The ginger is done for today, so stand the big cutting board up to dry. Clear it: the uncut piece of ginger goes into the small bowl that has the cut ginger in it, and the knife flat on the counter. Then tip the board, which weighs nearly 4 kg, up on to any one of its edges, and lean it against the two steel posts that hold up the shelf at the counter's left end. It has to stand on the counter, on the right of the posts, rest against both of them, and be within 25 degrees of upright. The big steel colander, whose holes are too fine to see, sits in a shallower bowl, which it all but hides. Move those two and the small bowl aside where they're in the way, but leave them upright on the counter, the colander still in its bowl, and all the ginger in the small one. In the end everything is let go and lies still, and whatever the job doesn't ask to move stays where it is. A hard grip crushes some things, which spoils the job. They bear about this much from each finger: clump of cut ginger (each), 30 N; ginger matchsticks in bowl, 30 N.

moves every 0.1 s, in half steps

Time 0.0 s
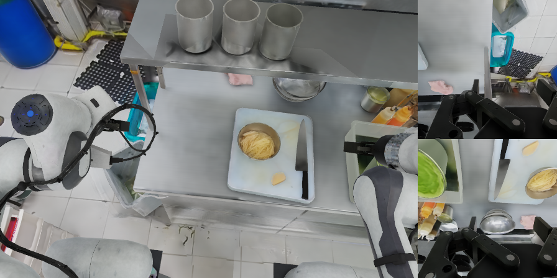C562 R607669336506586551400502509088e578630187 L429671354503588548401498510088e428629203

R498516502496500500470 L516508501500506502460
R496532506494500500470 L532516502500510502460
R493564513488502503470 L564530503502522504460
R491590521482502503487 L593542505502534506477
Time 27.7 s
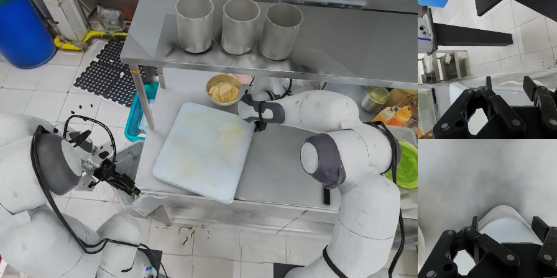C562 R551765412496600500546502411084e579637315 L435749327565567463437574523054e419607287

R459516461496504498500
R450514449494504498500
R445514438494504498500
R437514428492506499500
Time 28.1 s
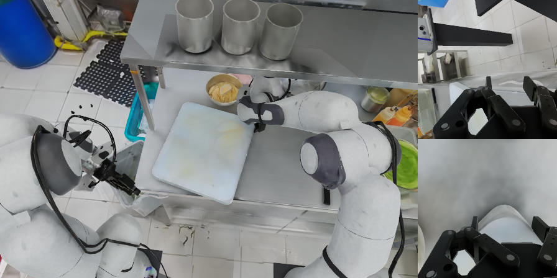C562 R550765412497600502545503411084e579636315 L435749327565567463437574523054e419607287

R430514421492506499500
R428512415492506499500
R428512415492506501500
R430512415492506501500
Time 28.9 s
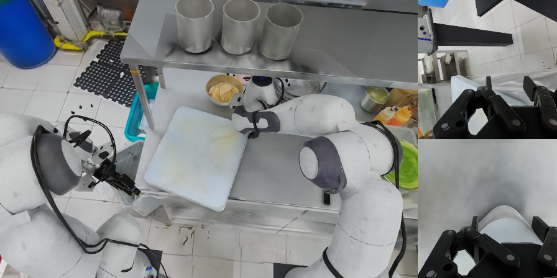C562 R544765405497600503543504410084e576633312 L435749327565566463437574523054e419607287

hold
hold
hold
R496500500
hold
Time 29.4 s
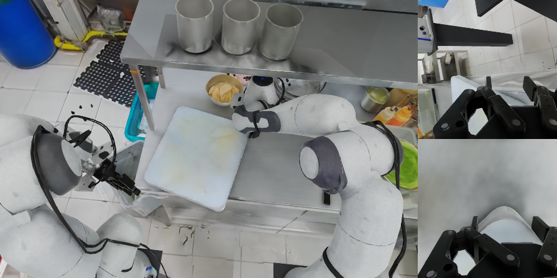C562 R544765405497600503543504410084e577633312 L435749326565566462437574523054e419607287

hold
hold
hold
hold
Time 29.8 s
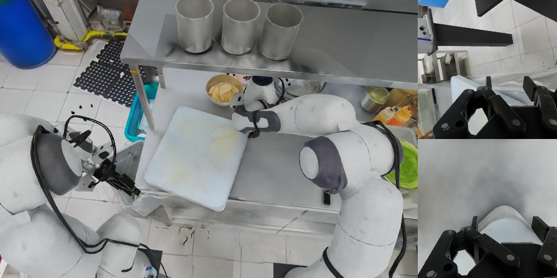C562 R544765405497600503543504410084e577633312 L435749326565566462437574523054e419607287

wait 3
R498504502
R498504502
R498504502
R498504502
R498504502
R498504502
hold
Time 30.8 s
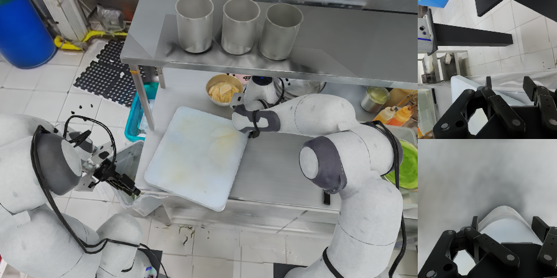C562 R544765405497600502543503410084e577633312 L435749326565566462437574523054e419607287

hold
hold
hold
hold
hold
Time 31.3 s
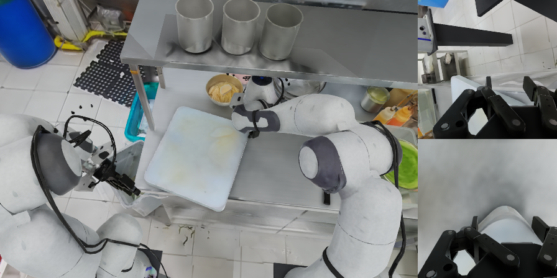C562 R544766405497600502543503410084e577633312 L435749326565566462437574523054e419607287

R506480502500502500492 L509500507502500500460
R510462503500502500492 L517500515502498500460
R509438487506510500492 L526500522504498498460
R504418472512520501500 L532500530504496498466
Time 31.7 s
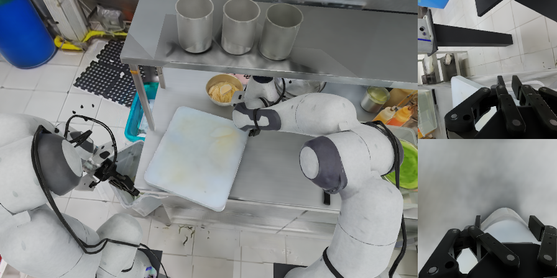C562 R545763406498600503542503410076e576631310 L436749327564567462437574524014e419607287

R489422427524540502500 L539500537504494498482
R476434385534558502500 L541500541504492498490
R469450346538568501500 L541500541504492498500
R474462335538568499500 L539500541504492496500
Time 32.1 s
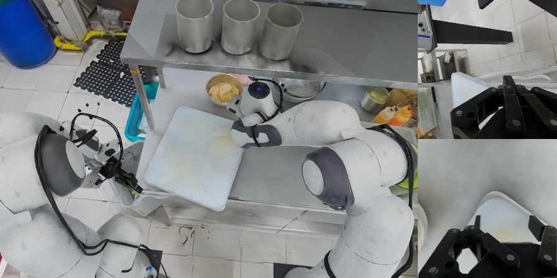C562 R539756396501598519519518403076e573622300 L440750330564567463437574524000e420607288

R486466361528554502500 L531498536504492496500
R492464382526548504500 L524498530504492496500
R500466410523540506500 L518498527504494496500
R498470416525542506500 L516500525502494496500
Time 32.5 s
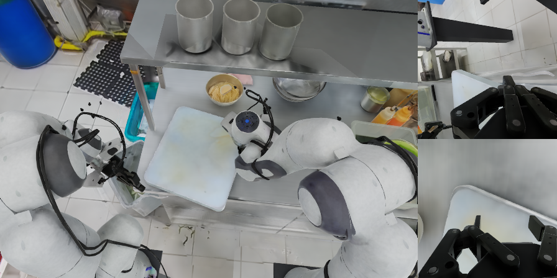C562 R536753381509595531498531405076e566614287 L442750331564567464436573524000e421607288

R494474418523540508500 L516500523502494496500
R486474409523542508500 L516500523502494496500
R484474411521538511500 L514500521502496496500
R481470399523542510500 L509500515
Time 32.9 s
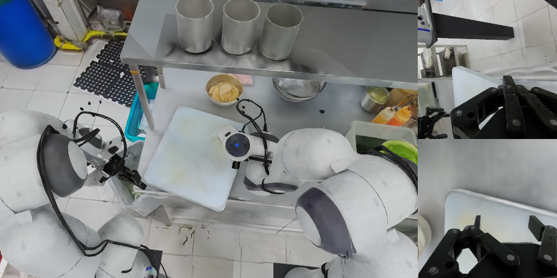C562 R533752371515590541482543411076e563611280 L443749333566567466436574523000e421607288

R490470413521536509500 L505502510
R487468397530524502500 L502504506
R494470414526514500500 L502504502
R486468391536506497500
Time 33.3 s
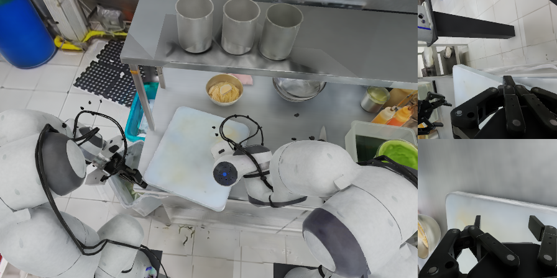C562 R529750361521583552475556421076e563608273 L444749334566567466437574523000e420607289

R481464371546502493500
R471460348555500490500
R464462334559496488500 L496498498
R462466334561494488500 L496498498
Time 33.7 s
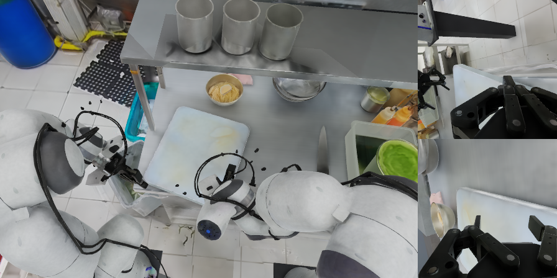C562 R523746342526563574483578440076e561606264 L444750334567566466438575523000e419607289

R467480350565486489500 L496498498
R472498364565482489500 L496498498
R477524375565480489500 L496498498
R476546385567480489500 L496498498
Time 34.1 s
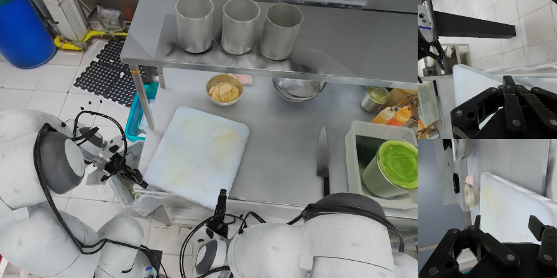C562 R514741321517530594493595471076e548611255 L444750334567566466438575523000e419607289

R475572408563482489500 L496498498
R475590428559484490500 L498498498
R486612467539492491500
R496624498524502494500
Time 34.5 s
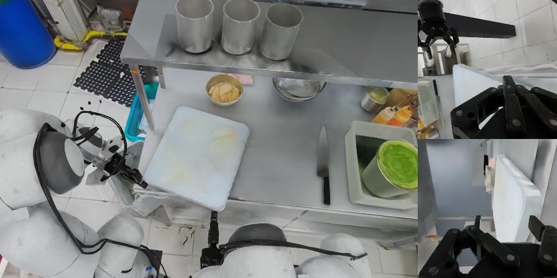C562 R507753310505503600501600497076e522630248 L444750334567566466437575523000e419607289

R510600529510508499500
R516566551506510502500
R516528563502506504500
R521504565500504504500
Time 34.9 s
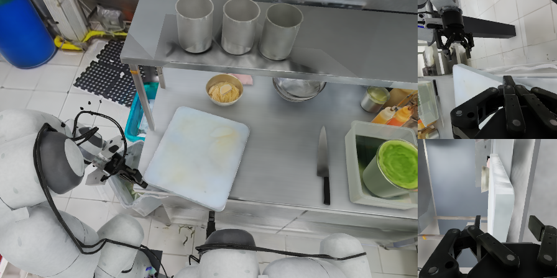C562 R506764315507498600502600501076e511645250 L444750334567566466437575523000e419607289

R525496564498504504500
R528496562496504504500
R530500556494504504500
R530502550494504504500
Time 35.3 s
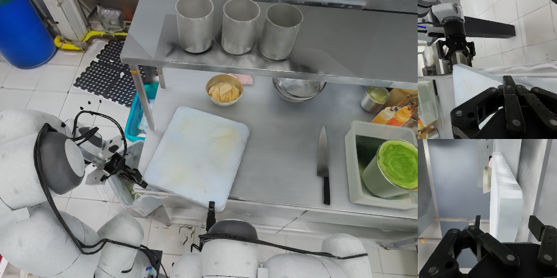C562 R506763324507497600502600503076e511646254 L444750334567567466437574523000e419607289

R528502534494504504500
R525502518494504504500 L500500496
R525502508494502502500 L502500496
R522504502494502502500 L502500496
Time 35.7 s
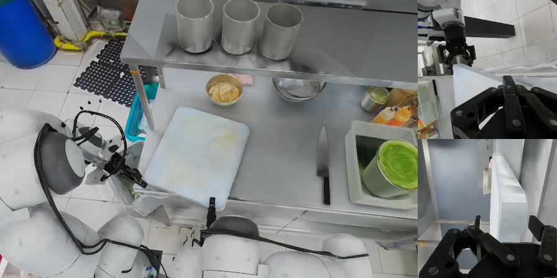C562 R507763327508497600502600503076e512646255 L444749334567567467437574523000e420607289

R524504502494502502500 L502500496
R524504502494502502500 L502500496
R524500504494502502500 L502500496
R520496503
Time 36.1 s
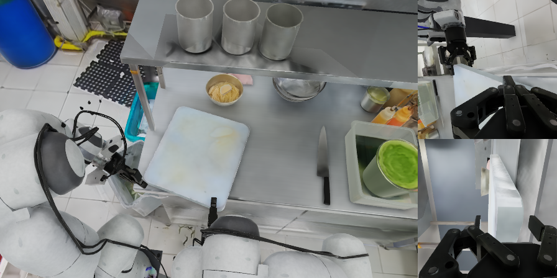C562 R509765327508499600501600501076e512645255 L444749334567566466437575523000e420607289

R512494501
R504490500
R498490500
R498492500
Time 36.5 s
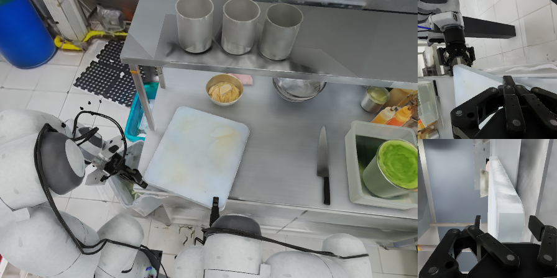C562 R510764327508500600500600500076e512644256 L444749334567566466437575523000e420607289

R498496500
hold
hold
hold
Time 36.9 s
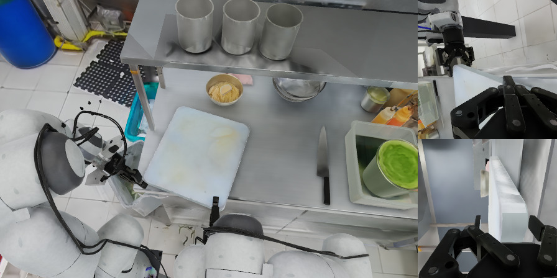C562 R510763327509500600500600500076e513643256 L444749334567566466437575523000e420607289

hold
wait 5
R498506502500500498460 L500500502
R496510504500500498460 L500502504
R496510504500500500460 L500502506
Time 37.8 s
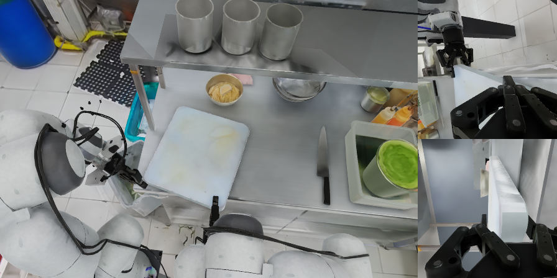C562 R510763328508500600500600500051e513643256 L444749334567566466437575523000e420607289

R498510504502500500460 L501502508
R498508504502500500460 L501504510
R498500504504502500465 L501504512
R496490504502502496465 L501504514
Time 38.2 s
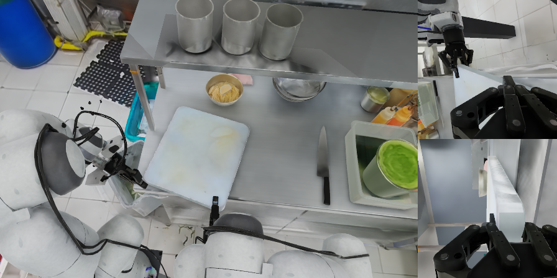C562 R510764327508501600500600499035e513643256 L444749334567566466437575523000e420607289

R496482504502502494465 L501506516
R494466506499502488490 L501506516
R494450506495500484490 L501506518502498500500
R493428509492500478490 L501508520
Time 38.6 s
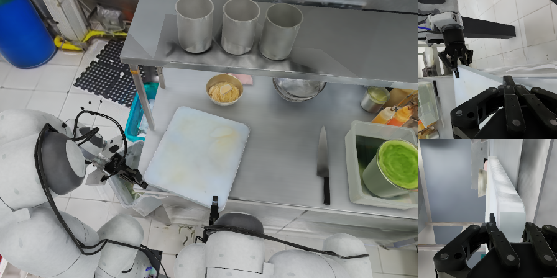C562 R510764328508503600504600497035e514642256 L444749334567566466437574523000e420607289

R489406511490500477490 L502508522
R485382511490500475490 L502508522
R481364513490498473490 L504508522
R479352518492496470490 L503506520
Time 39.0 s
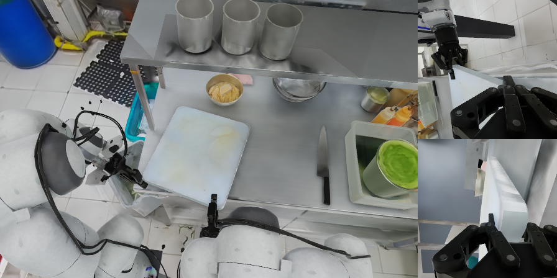C562 R509759328510510599513599489038e520633257 L444749334566567466437574523000e420607289

R477346520492496470490 L503506520
R474346524494494468490 L503506520
R472348526494494470490 L503506520
R468352528494492470490 L503506518
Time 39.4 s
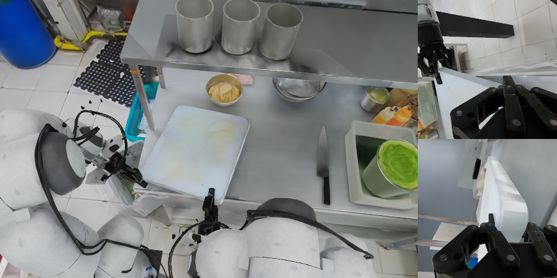C562 R507746329512516598525595482038e532621258 L444750335566567467437574524000e420607289

R466354528494492470490 L505506514
R462358531494492470490 L505506510
R458360531494492472490 L504506506
R460368531496494474490 L502504504
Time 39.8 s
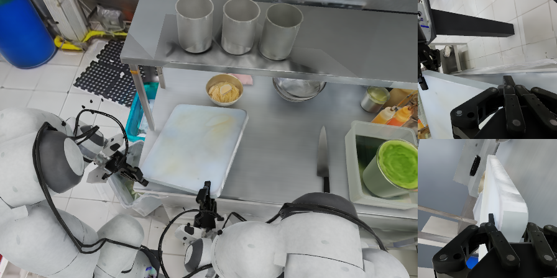C562 R503735332512520597538590477038e544612257 L444750336566567467437574524000e419608290

R462376531496494476490
R466386528496496478490
R468394526499496480490
R470402524499498484490
